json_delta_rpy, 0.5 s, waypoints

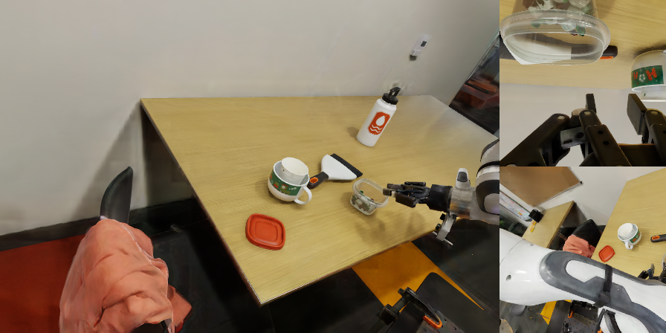R 413 -359 142, 87 8 -48, -10 100 0, 35. Camera 278 624 683, 45 -68 -58, -67 -68 28

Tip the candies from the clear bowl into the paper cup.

{"arm": {"position": {"x": -4.1, "y": 1.2, "z": -5.2}, "rotation": {"roll": 0.2, "pitch": 1.4, "yaw": -0.1}, "grip": 0.39}}
